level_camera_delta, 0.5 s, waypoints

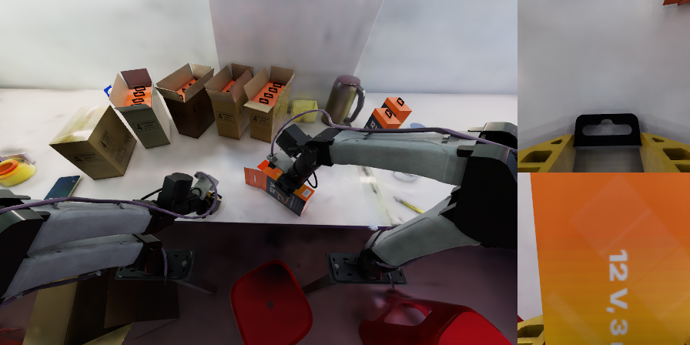R 97 495 337, -21 96 20, 67 -1 75, 48. L -169 566 330, 42 68 60, 82 0 -58, 42. Camera 579, 0 78 62, 100 0 0

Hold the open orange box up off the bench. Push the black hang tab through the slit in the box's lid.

R493483499507494498456 L492477502475485484493
